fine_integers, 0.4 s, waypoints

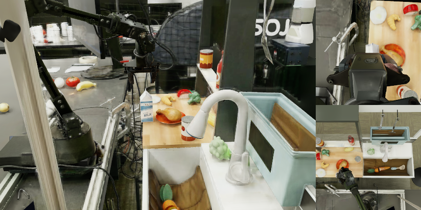R 175 176 296, -3 43 -90, 100 6 0, 48. Camera 196 -604 549, 3 92 -40, 100 -4 -2
17523,17562,29580,-19091,-20242,-4356,4753

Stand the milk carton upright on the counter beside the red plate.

done
